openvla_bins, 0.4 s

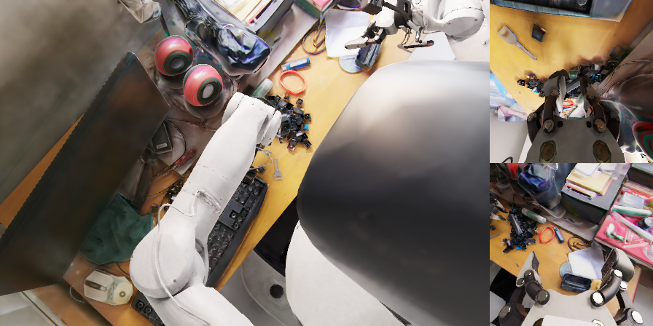R 245 -334 903, -80 -9 59, 21 -97 14, 120. L 23 -69 986, 3 7 100, -92 -40 6, 24. Camera 1008, 0 -15 -99

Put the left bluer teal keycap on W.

128 128 128 128 128 128 255 129 129 135 128 128 128 52
